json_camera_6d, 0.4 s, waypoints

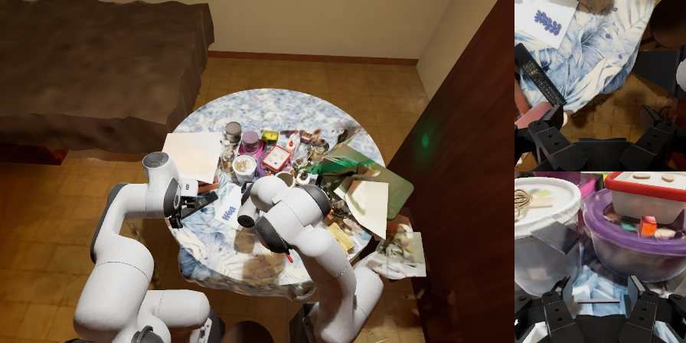R 2 65 1415, 14 -41 90, 99 14 -9, 61. L -278 159 1039, 0 59 81, 3 81 -59, 85. Camera 1250, 0 -56 -83
{"right": {"position": [0.002, 0.065, 1.415], "rotation": [0.091, -0.902, -0.422, 0.985, 0.143, -0.092], "gripper": 0.061}, "left": {"position": [-0.278, 0.159, 1.039], "rotation": [1.000, -0.020, 0.019, 0.027, 0.808, -0.589], "gripper": 0.085}}

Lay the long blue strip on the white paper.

{"right": {"position": [0.001, 0.070, 1.427], "rotation": [0.096, -0.908, -0.407, 0.987, 0.140, -0.082], "gripper": 0.061}, "left": {"position": [-0.278, 0.159, 1.039], "rotation": [1.000, -0.020, 0.019, 0.027, 0.808, -0.589], "gripper": 0.085}}
